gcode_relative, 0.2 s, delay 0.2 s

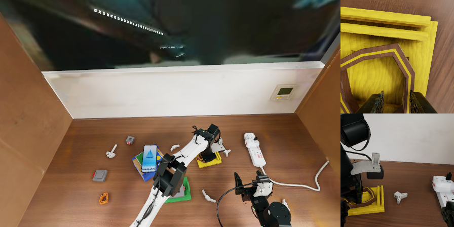R 243 -241 185, 99 7 -8, 8 -100 4, 88. L 409 -118 40, 9 -25 -96, -95 -31 -1, 22. Camera -49 68 882, 69 2 -72, 0 -100 -3

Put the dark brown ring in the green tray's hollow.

T2 G91 G1 X0.6 Y1.1 Z-0.7 A-0.1 B0.2 C0.1 S21.3
